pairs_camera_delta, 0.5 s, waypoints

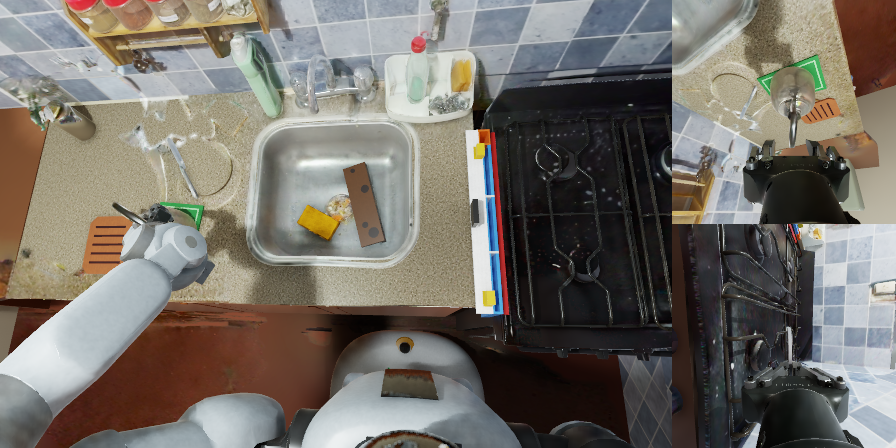R 778 143 770, 8 -84 53, -14 -54 -83, 5. L -388 -3 829, -51 -18 84, -53 84 -14, 54. Camera 1363, -16 -27 -95

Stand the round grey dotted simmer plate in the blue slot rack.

R: position x=+0 y=+0 z=+0 rotation rx=+0.1 ry=-0.2 rz=+0.4 grip=-5 | L: position x=-15 y=-3 z=-3 rotation rx=+1.0 ry=-2.0 rz=+1.0 grip=+1
